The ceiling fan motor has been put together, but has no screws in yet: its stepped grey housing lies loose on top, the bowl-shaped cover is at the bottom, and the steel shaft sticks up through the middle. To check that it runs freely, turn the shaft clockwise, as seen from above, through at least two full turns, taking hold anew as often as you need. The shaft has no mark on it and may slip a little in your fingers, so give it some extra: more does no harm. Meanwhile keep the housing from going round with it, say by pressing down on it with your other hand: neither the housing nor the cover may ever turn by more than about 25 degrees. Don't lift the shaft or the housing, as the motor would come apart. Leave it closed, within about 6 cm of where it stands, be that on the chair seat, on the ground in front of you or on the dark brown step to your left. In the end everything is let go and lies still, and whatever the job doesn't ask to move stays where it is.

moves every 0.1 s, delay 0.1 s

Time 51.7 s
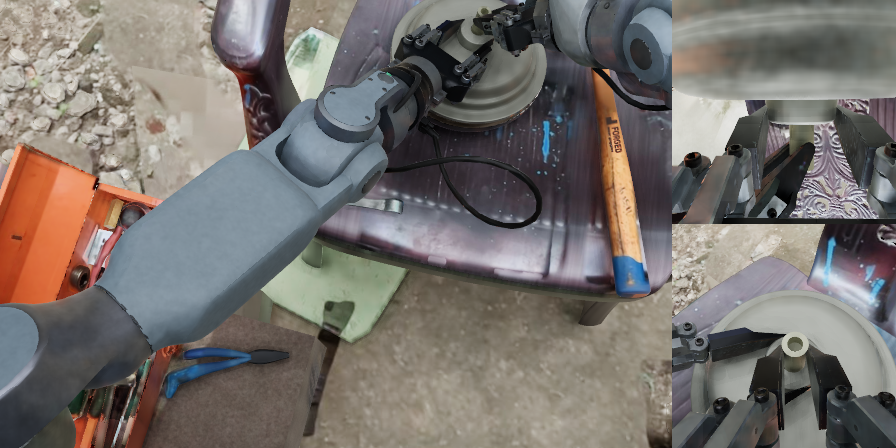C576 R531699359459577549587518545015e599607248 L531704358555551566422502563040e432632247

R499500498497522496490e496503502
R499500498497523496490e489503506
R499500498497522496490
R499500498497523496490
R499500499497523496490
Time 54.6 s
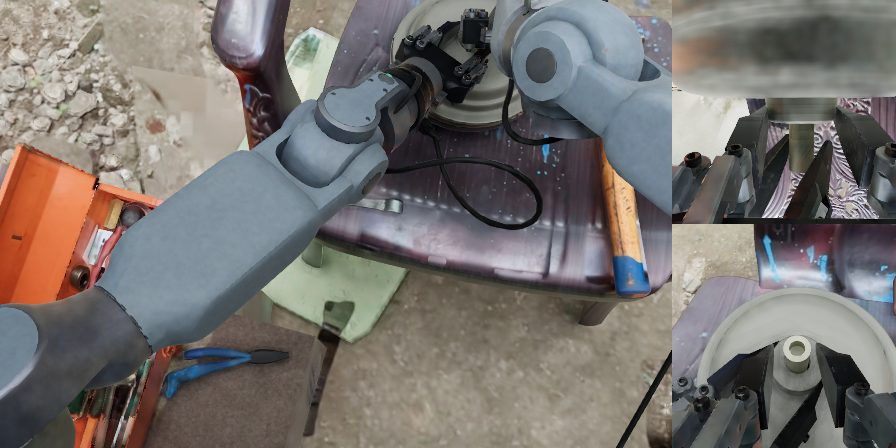C576 R530700359484581556599513508029e595612249 L531704358555551566423502563040e432632247

R502499499503468505500
R505500500503469504500
R505500502503473503500
R505500503503477503500
R505500504502484502500
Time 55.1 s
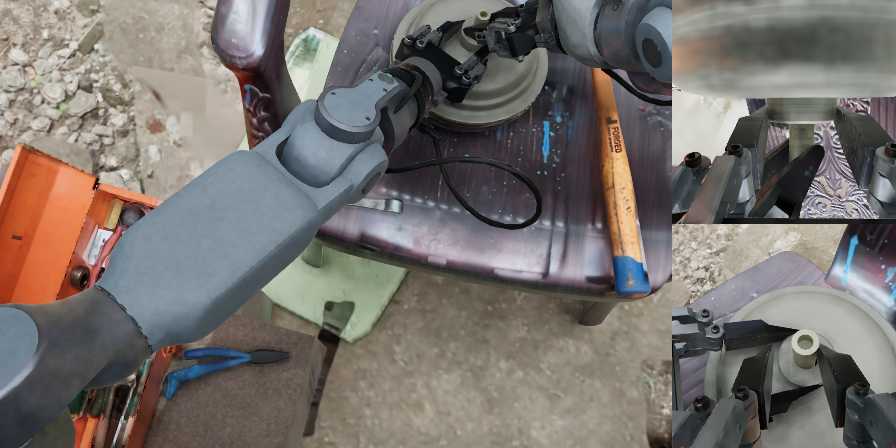C576 R529699357448575541577520561029e599606248 L531704358555551566423502563040e432632247

R505500504502490501500
R503499504501495500496
R503500502
R500500501500500500471
R499500500500500500473
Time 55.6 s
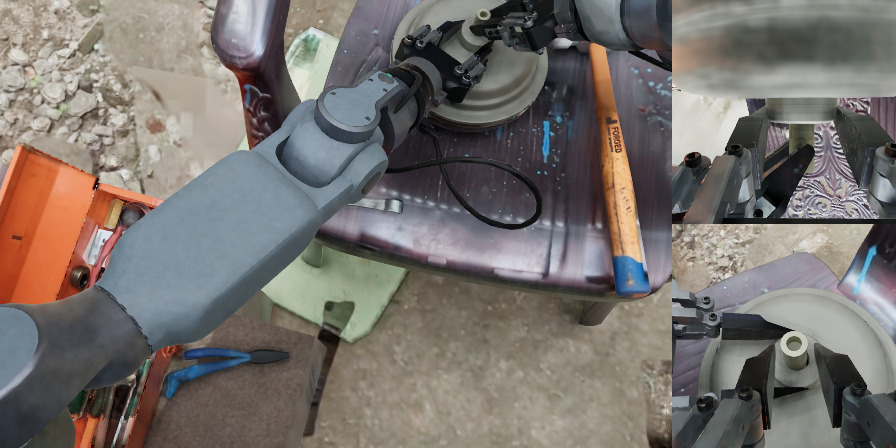C576 R530699358441573535568520571021e593607251 L531704358555551566423502563040e432632247

R499500500500504499484
R499500500499508498485
R499499499498513498485
R498499499498516498485
R498499498498519497490
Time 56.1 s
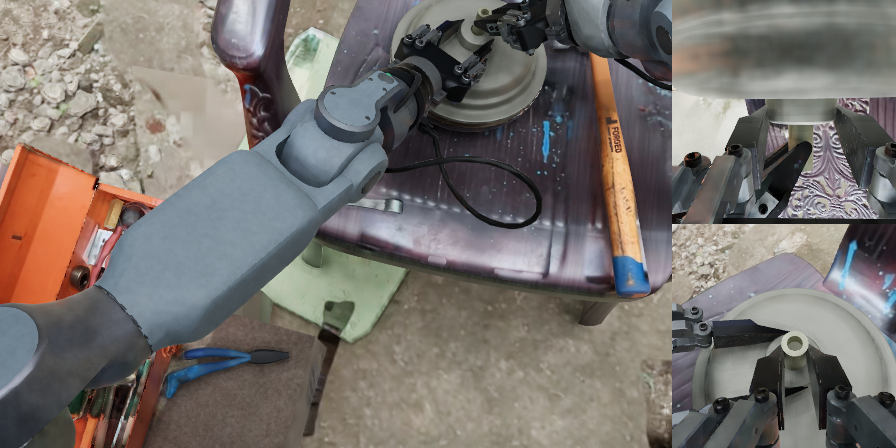C576 R531699359449575543578519559015e597606249 L531704358555551566422502563040e432632247

R498499498497522496490
R498499498497523496490
R498499498497523496490
R498499498497523496490e490503505
R498499498497523496490e484502508
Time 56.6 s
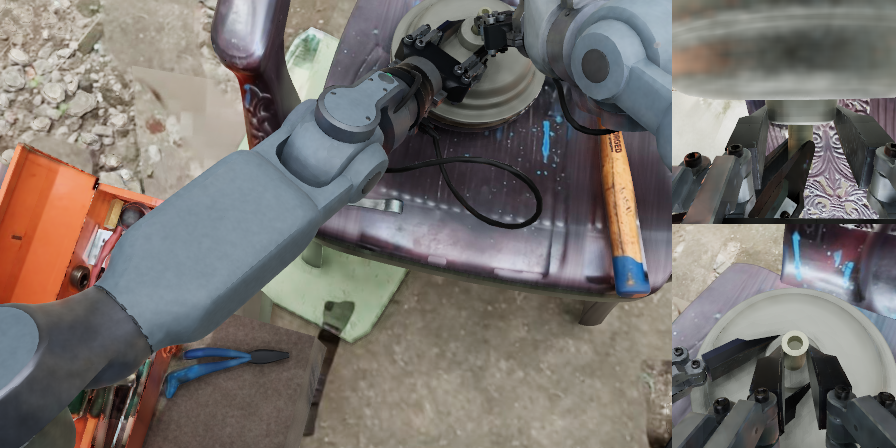C576 R531699359476580555597515520015e598610247 L531704358555551566422502563040e432632247

R499499499497522496490
R499499499497522496490
R499499500497523496490
R499500500498524496490
R501500500498524496490
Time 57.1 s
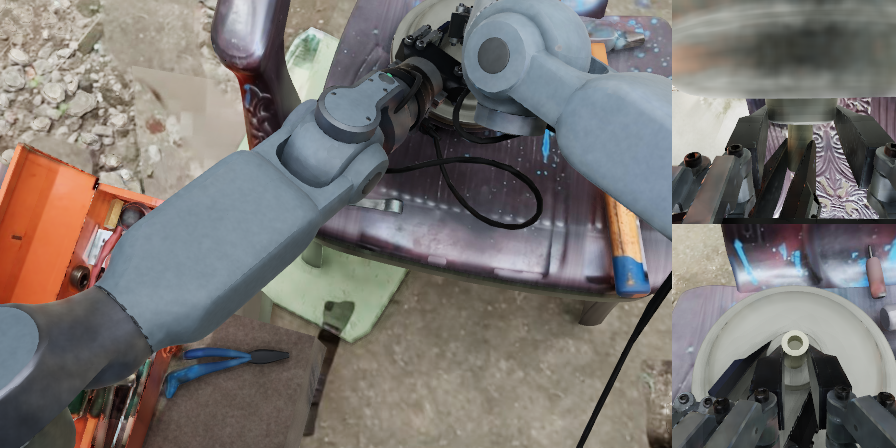C576 R532699358506584554597507478015e586613252 L531704358555551566423502563040e432632247

R501500500497524496490
R501500500497519497490
R501501500498514498490
R502501500499508499490
R501501500499503500490
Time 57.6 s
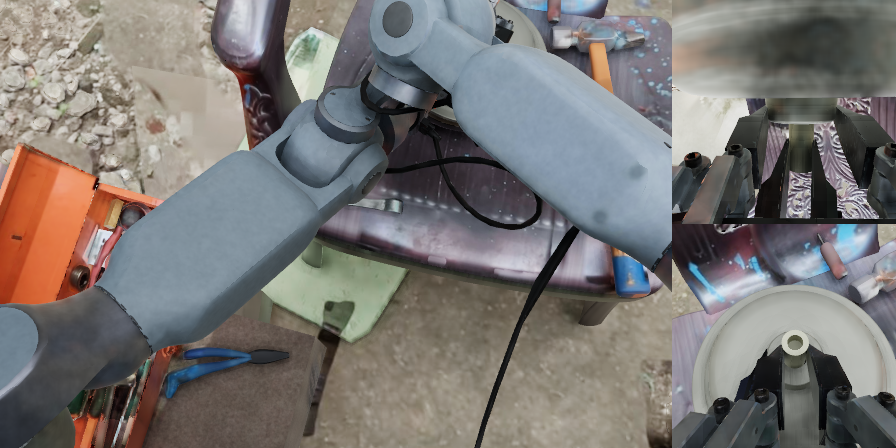C576 R532699358527584546585501448015e569615256 L531704358555551566423502563040e432632247

hold
hold
hold
hold
R501500500500500500518 L500500500500500500517
R501500500500500500518 L500500500500500500517
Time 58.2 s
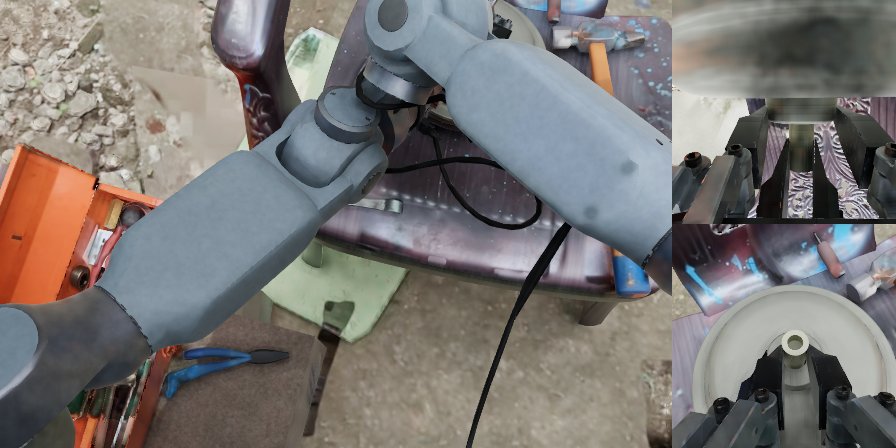C576 R532699358528585545584501447016e567615256 L531704358555551566423502563041e432632247

R501500500500500500515 L500499500500500500514
R500499500500500500505
hold
L502499500
hold
R499497500 L500498500
R499495500 L500498499
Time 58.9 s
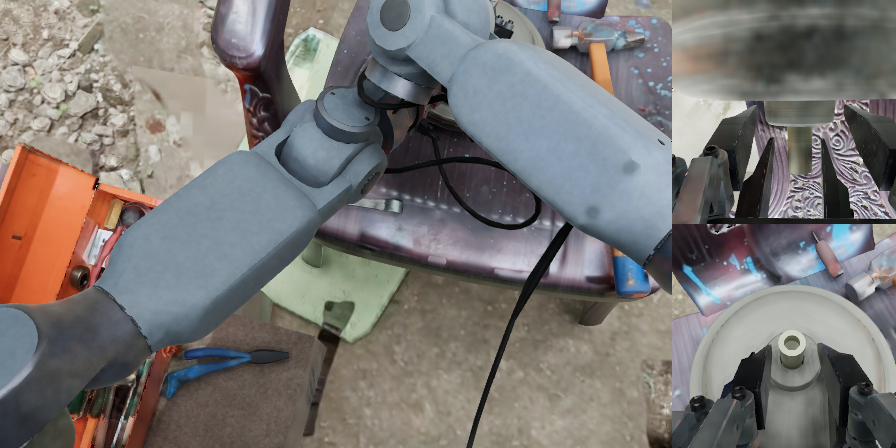C576 R532700358528585545584500446031e567615256 L531704358555551566423502563056e431632247

R498486498 L495494494
R497478497 L490491489
R494468497501500500505 L485485483
R493463496501500501505 L484481477
R493463497501499501517 L485481475
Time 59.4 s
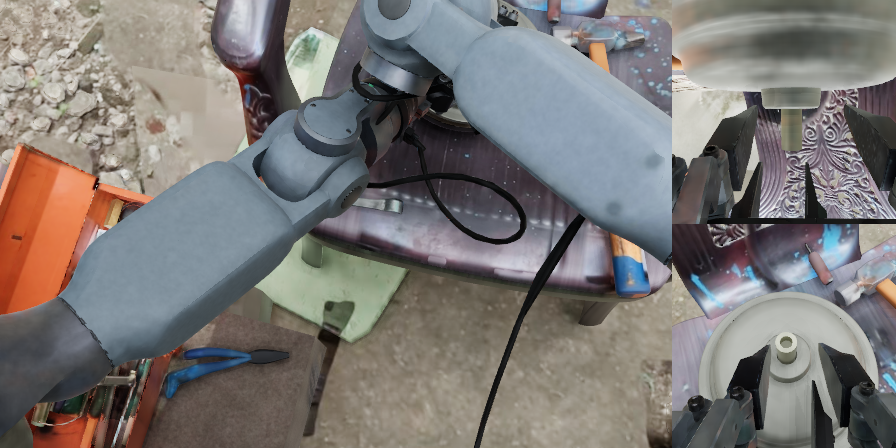C576 R532690356529585544584499446034e570611257 L525700353554552566422501563056e423631245

R495466498501499501515 L488482476
R495475497500499500516 L493486481
R496482498500500500508e503483503 L495490488
R497491499e501487503 L499495493
R500495502 L499498498
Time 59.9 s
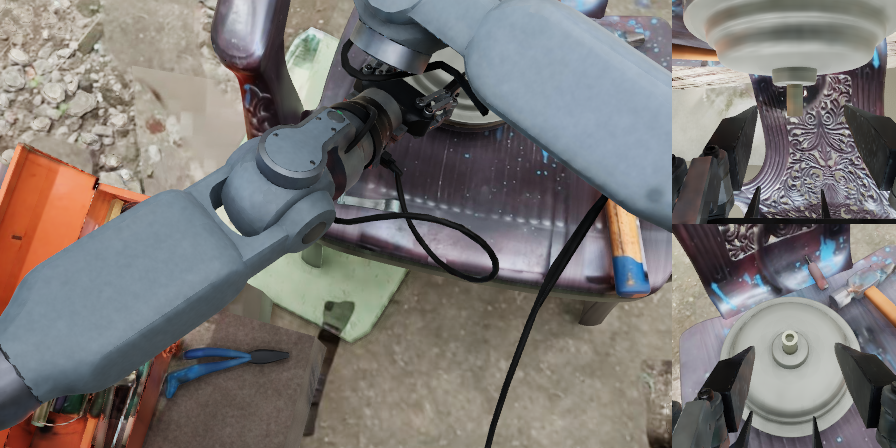C576 R530678354528585544584500446054e573605258 L520694344555551566423502563056e411629240

hold
hold
hold
hold
hold
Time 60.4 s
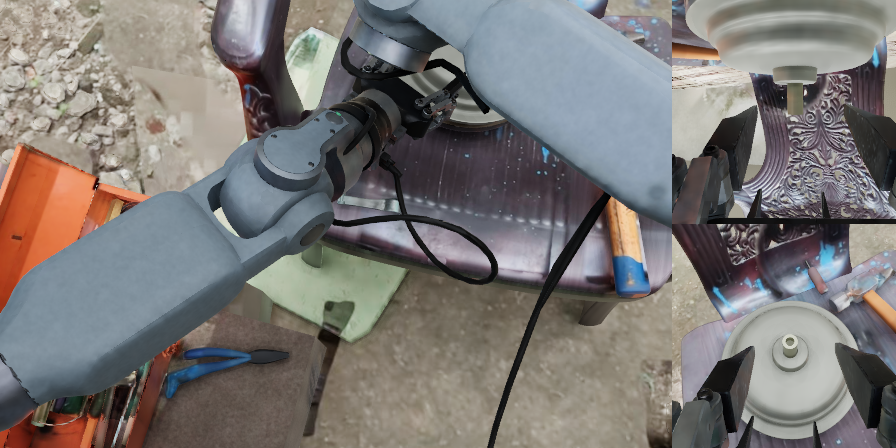C576 R530677355529585545584500446054e573603258 L520694344555551566423502563056e411628240

hold
hold
hold
hold
hold
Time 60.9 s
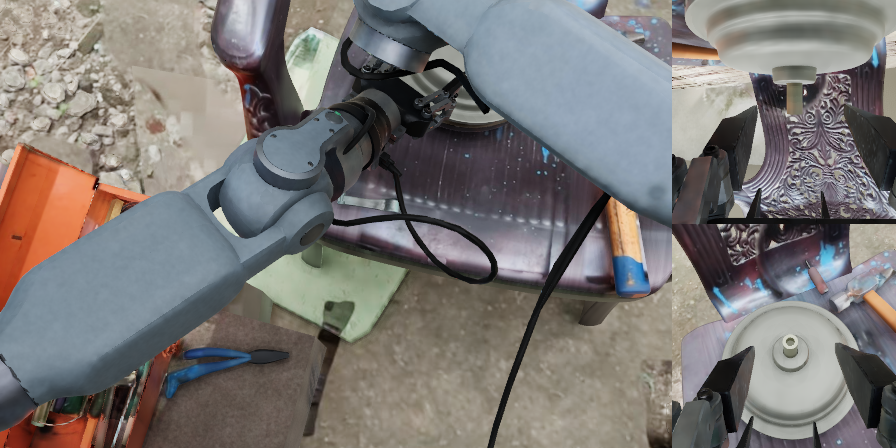C576 R530677355529585545584500446054e573603258 L520693344555551566422502563056e411628240

hold
hold
hold
hold
hold
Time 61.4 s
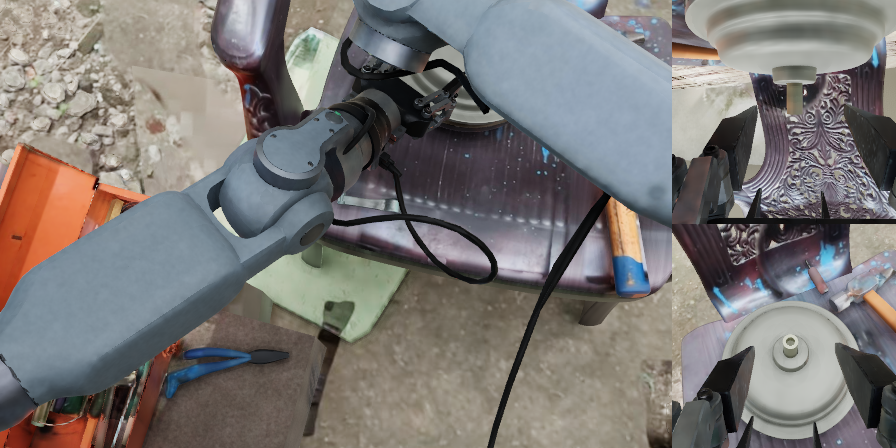C576 R530677355529585545584500446054e573603258 L520693344555551566422502563056e411628240

done
